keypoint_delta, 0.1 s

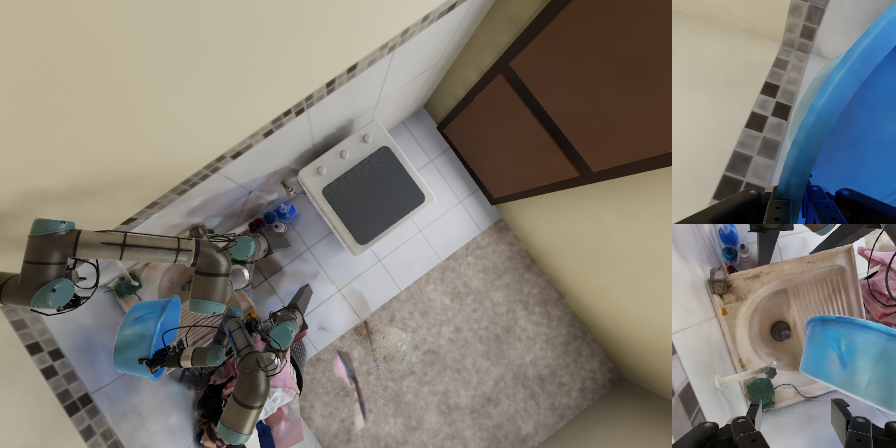R -854 909 -165, -12 97 -20, 36 -15 -92, 62. L -786 1117 -491, -100 0 -5, -2 95 32, 9. Camera 1495, 1 100 6, 100 -1 0

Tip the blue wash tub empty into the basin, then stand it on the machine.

R500500500502499496499501504 L520507487500462506504480511
